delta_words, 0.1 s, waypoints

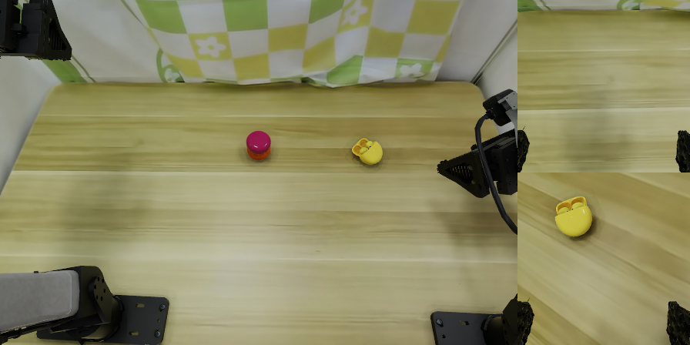R 316 447 268, -42 76 49, 86 17 48, 85. L -295 263 326, 3 89 46, 100 0 -6, 94. Camera 560, -2 87 49, 100 3 0

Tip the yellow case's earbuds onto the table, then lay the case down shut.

R left 61 down 55 away 32 tipaway 21 ccw 15 tipleft 5 close 1
